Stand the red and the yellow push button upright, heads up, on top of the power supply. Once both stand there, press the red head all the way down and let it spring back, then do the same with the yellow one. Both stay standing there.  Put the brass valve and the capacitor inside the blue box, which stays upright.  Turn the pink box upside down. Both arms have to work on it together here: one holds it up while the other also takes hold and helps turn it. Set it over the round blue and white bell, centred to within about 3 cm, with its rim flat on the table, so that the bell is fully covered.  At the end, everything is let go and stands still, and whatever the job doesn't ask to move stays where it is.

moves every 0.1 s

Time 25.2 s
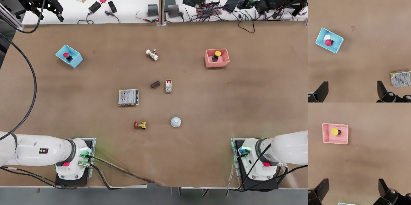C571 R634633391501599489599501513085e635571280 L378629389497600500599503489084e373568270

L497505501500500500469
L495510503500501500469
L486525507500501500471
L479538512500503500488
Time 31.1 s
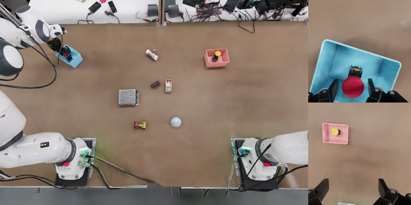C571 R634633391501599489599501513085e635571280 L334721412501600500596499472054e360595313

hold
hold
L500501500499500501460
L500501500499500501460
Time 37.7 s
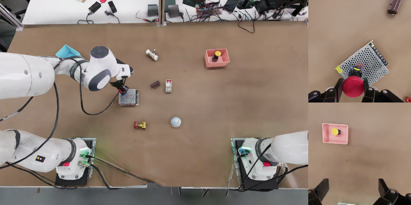C571 R634633391501599489599501513085e635571280 L440710339501600499582498443038e385568268

L497501503
L497501503
L497501503
L497501503
L498501502
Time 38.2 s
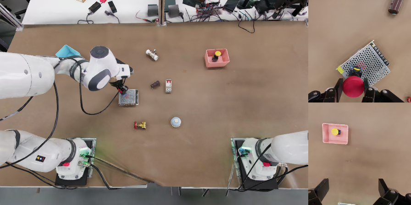C571 R634633391501599489599501513085e635571280 L440710340501600499581499442038e385568268

hold
hold
hold
hold
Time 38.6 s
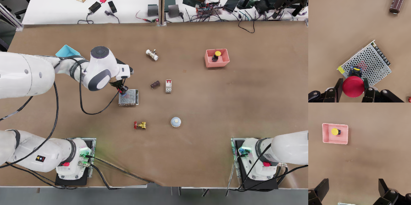C571 R634633391501599489599501513085e635571280 L439711340500600500581500442038e385568268

hold
R500500500500500500469 L501499500500500500518
R500500500500500500469 L501499500500500500518
R500500500500500500470 L501499500500500500518
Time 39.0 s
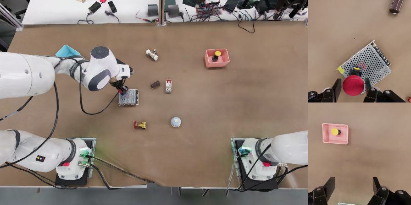C571 R634633391501599489599501513061e635571280 L439711340500600500581500442050e385568268

R500500500500500500487 L501499501500500500511
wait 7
R498506501501499500500 L499494499
R495511502502499501500 L499488499
R488527505505497501500 L500475499
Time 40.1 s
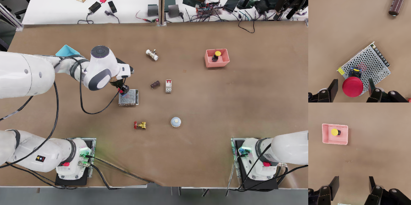C571 R634635392501599490599501513054e635571280 L440710341501600500581500442055e385568268

R480541507507495502500 L499462498
R471558508509492503500 L506461500499502501500
R465569506511490504500 L513465501500503500500
R462574504513489505500 L529484505499507500500
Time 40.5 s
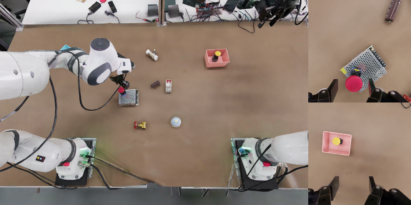C571 R627653398500600499598500520054e634571280 L443701343500600501580501441055e384568265

R461576501513489506500 L542503509499509500500
R462574500513489506500 L557522515498512500500
R463573501513489506500 L569537521497514500500
R463573505513489506500 L578546526496514500500
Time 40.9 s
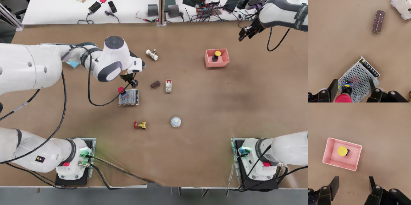C571 R616677401495599513595501531054e632572281 L457703347499600502573503431055e389571275

R462576508513489506500 L583551530497514499500
R464573511512490506500 L580549529497513499500
R466569512511491505500 L574545528498512499500
R472557511509493504500 L561536524498510500500
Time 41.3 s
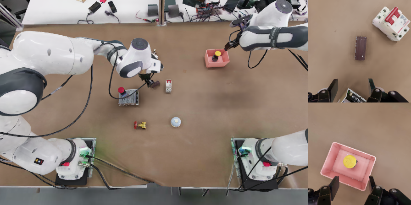C571 R606699403489596524591500541054e630575289 L479717355501600501563500422055e400584294

R476547510508494504500 L549528521499509501500
R482531508506495503500 L533519515499507502500
R487520506505496503500 L522512511499506502500
R492508504503498502500 L511506506500504502500
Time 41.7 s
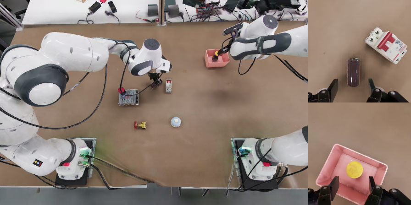C571 R601711405486595529589500545054e629580297 L490723359501600500559499419055e407593302

R495501503 L504502503500504502500
R497498502 L500500500500503502500
R497497502 L499500499499503502500
R497497501 L498500498499503502500
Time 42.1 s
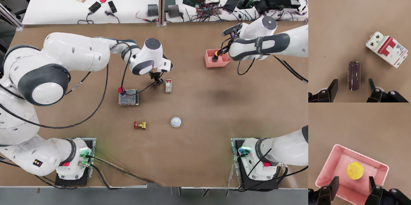C571 R600711406486595529589500545054e629580298 L491723360501600500559499419055e407594302

R497497501 L498500498499503502500
R497498501 L500501497499503502500
R498499500 L501500497
L501500498
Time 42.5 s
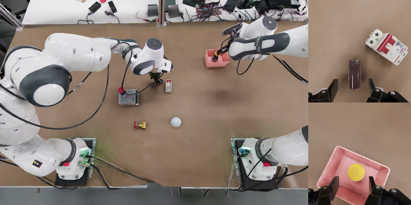C571 R600711406485594530589500546054e629580298 L490723360499600500557501418055e408594302

hold
hold
hold
hold
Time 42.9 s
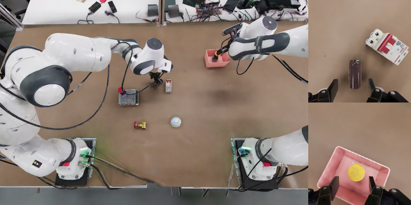C571 R600711406484594530589500546054e629580298 L490723360499600500556501417055e409594302

L502501498
L501500498
hold
hold
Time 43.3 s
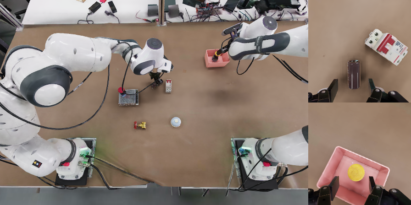C571 R600711406484594530589500546054e629580298 L490724360499600499557500418055e409594302

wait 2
R500503502 L501504500500501499500
R500507504 L502508501500502499500
R498515508 L502516501
R497522511 L503523501500502499500
